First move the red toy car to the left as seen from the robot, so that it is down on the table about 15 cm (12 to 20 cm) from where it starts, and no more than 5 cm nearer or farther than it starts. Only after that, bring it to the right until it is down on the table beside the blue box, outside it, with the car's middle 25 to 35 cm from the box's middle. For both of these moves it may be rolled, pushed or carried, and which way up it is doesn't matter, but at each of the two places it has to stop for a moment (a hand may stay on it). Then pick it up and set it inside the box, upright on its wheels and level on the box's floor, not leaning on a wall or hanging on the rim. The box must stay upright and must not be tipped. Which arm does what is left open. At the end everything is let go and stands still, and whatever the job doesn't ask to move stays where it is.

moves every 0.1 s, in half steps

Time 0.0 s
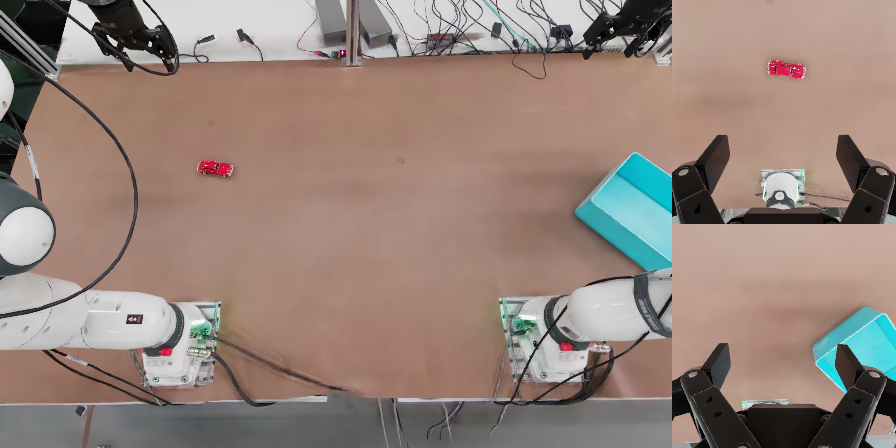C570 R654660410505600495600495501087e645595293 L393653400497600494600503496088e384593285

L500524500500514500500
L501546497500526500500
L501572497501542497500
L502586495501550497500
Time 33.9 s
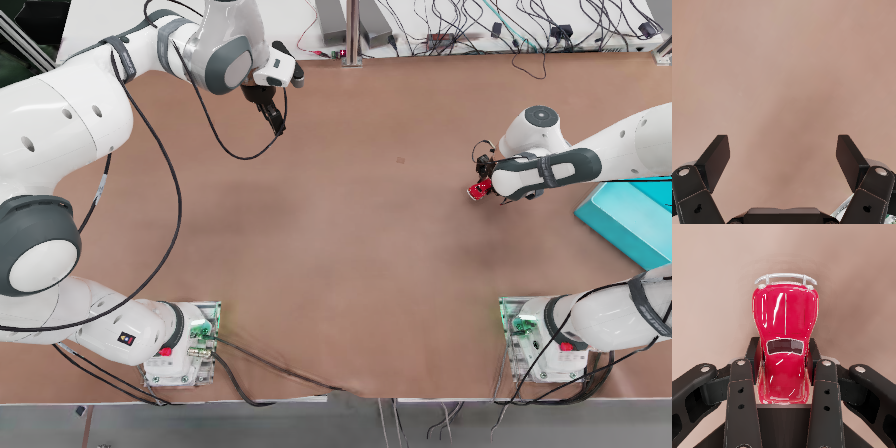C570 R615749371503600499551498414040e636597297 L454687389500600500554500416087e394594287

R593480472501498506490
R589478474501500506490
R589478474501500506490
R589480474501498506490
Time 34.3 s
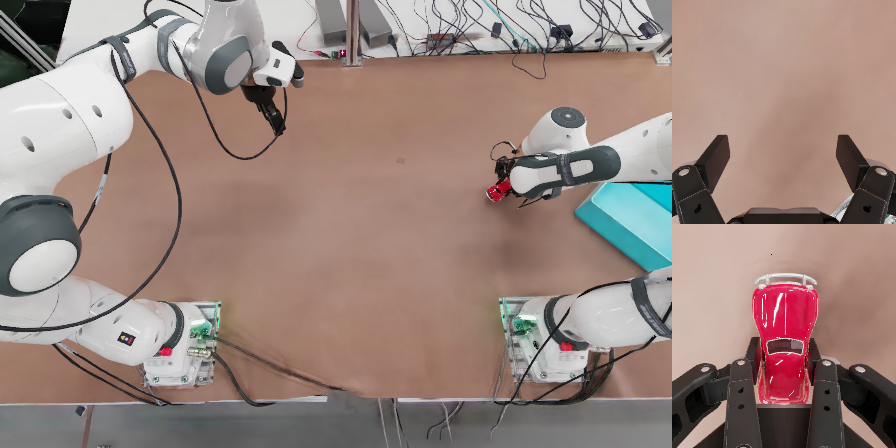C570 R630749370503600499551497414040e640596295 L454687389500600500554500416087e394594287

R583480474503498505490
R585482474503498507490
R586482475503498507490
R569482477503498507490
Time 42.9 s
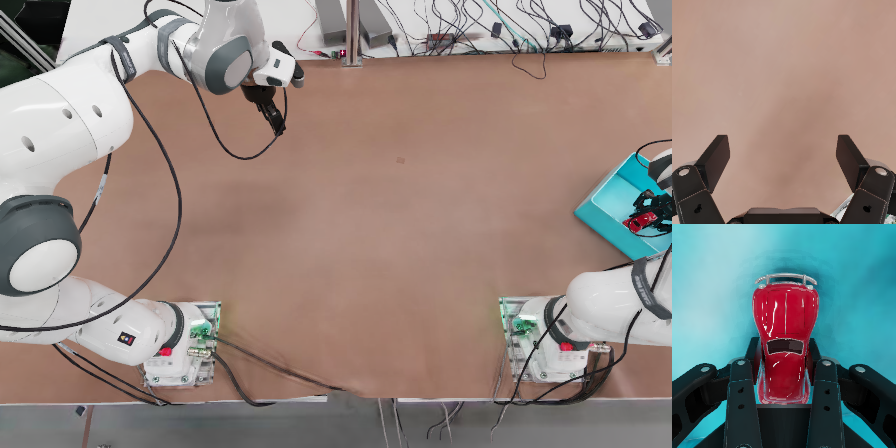C570 R729755344501600498551498414040e664602304 L454687389500600500554500416087e394594287

R505506506
R505504506
R505506506
R505510506
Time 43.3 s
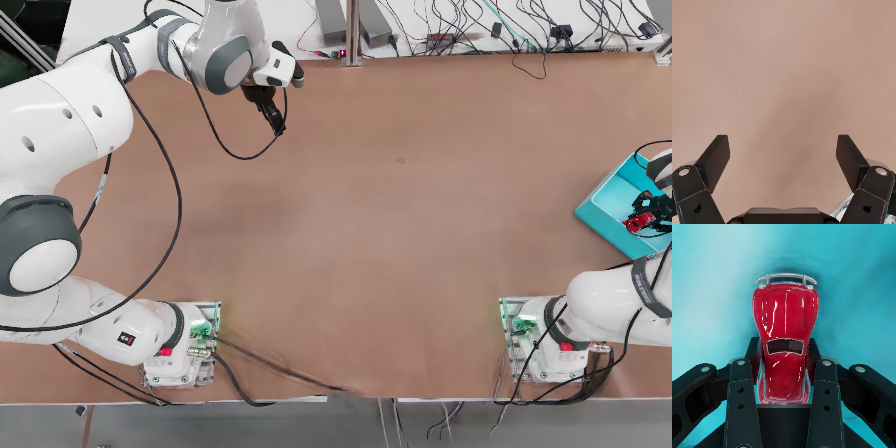C570 R730757344501600499551499414040e665603305 L454687389500600500554500416087e394594287

R503510505
R502510504
R499510503
R499510503
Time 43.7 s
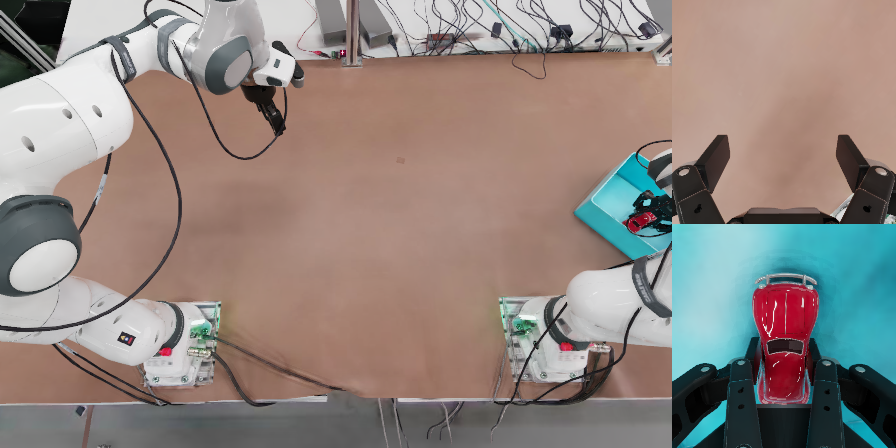C570 R730757344501600500551499414040e665603305 L454687389500600500554500416087e394594287

R499510503
R499510503
R497510504
R496510502
R496510502
R496510502
R496510502499500503536
R496508502499500503536
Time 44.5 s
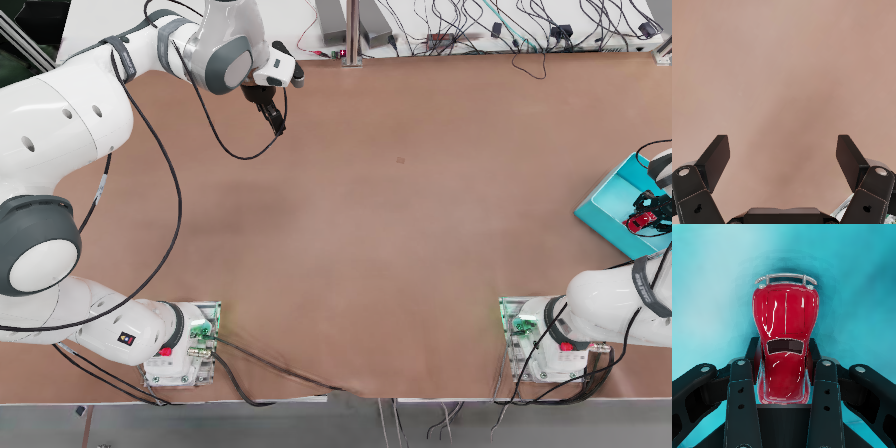C570 R730757344501600500551499414044e665603305 L454687389500600500554500416087e394594287

R496504502499500503536
R499496503499500503528
R500464504501500502515
R501434506
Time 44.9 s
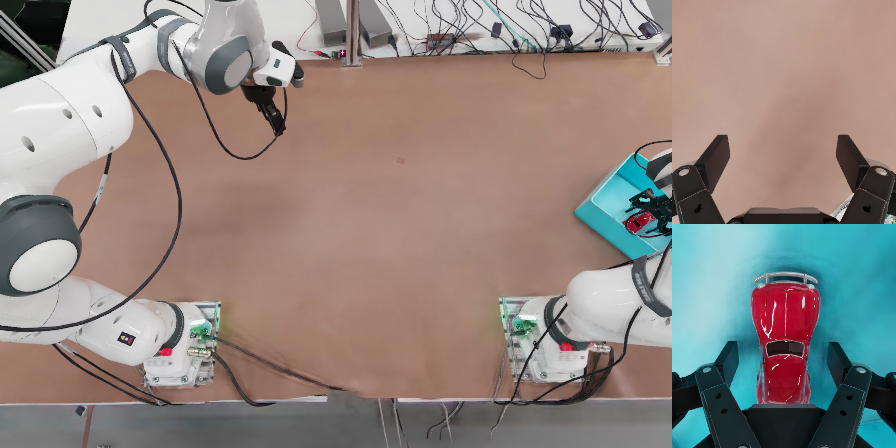C570 R731757344501600499551498414075e665603305 L454687389500600500554500416087e394594287

R497396504
R490366502
R483352501505502506500
R479352497505504506500
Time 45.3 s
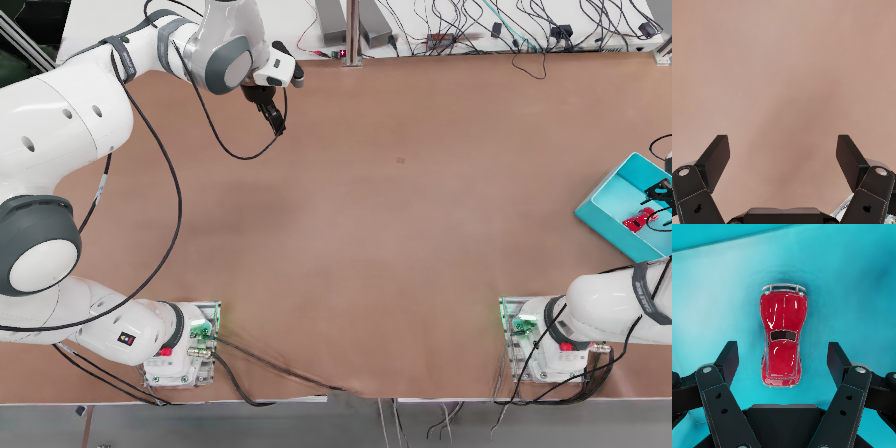C570 R733743346503600498552497415075e662598295 L454687389500600500554500416087e394594287

R477366493505504506500
R478380490504504505500
R481400489
R485412487
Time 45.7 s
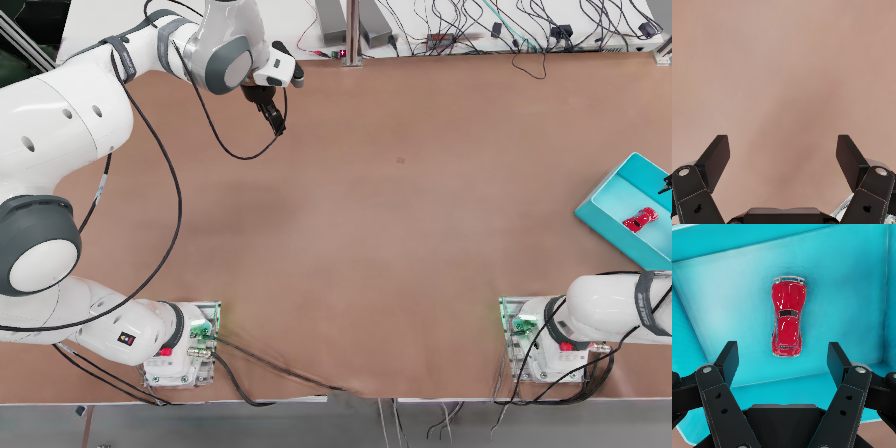C570 R731727346501600501552500415075e659594280 L454687389500600500554500416087e394594287

R489428485
R492438484
R492454484
R493468481
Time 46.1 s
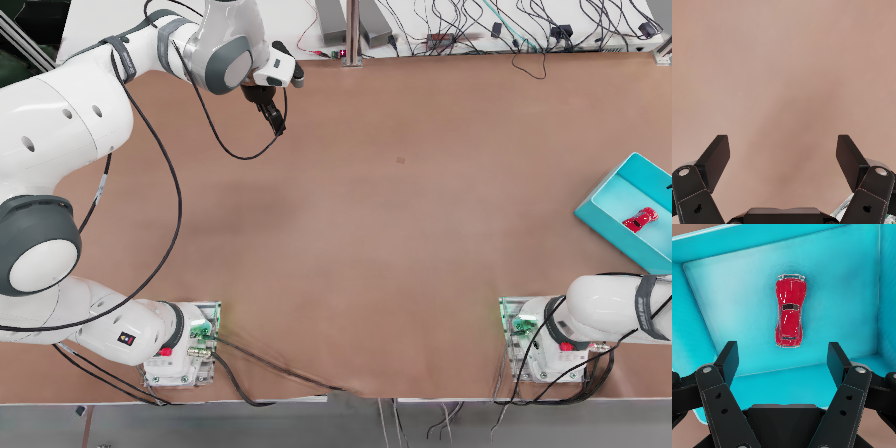C570 R731721347501600502552501415075e658593274 L454687389500600500554500416087e394594287

R493476481
R493480481
R493482481
R494482483
R494482483
R494482483
R494482483
R494482483
